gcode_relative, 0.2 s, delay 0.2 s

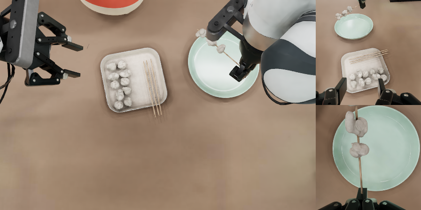R 224 -238 104, -13 -5 -99, 75 -66 -6, 3. L 219 132 175, -3 -71 -70, -100 5 -1, 53. Camera 1 -1 858, 19 -5 -98, 0 -100 5

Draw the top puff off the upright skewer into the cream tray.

T1 G91 G1 X13.1 Y29.6 Z5.4 A5.1 B-2.4 C10.1 S0.1
T2 G91 G1 X0.0 Y0.0 Z0.0 A0.0 B0.0 C0.0 S52.2
